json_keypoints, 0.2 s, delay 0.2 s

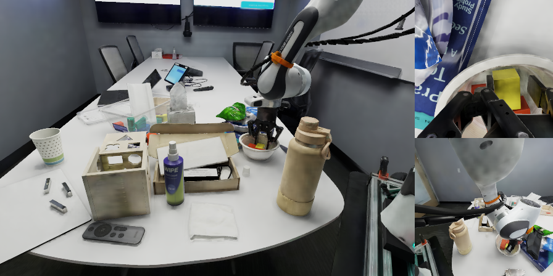R 456 -214 30, 0 3 -100, -100 -4 0, 46. Camera 189 562 449, 51 -74 -45, -82 -58 2
{"arm": {"points": [456.3, -217.6, 149.6, 489.1, -212.5, 29.6, 422.9, -215.0, 29.7]}}

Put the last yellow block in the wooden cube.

{"arm": {"points": [461.1, -217.9, 146.7, 472.0, -217.2, 26.7, 449.6, -218.0, 26.7]}}
